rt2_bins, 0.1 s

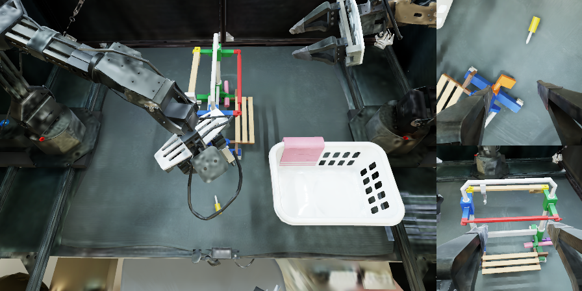R 44 -150 319, 8 95 -29, 100 -7 3, 59. L -145 33 159, -6 -28 -96, -58 79 -20, 46. Camera -399 -5 674, 50 2 -87, 1 -100 -2

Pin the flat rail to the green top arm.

0 128 128 128 129 128 129 0 122 125 120 136 125 119 64
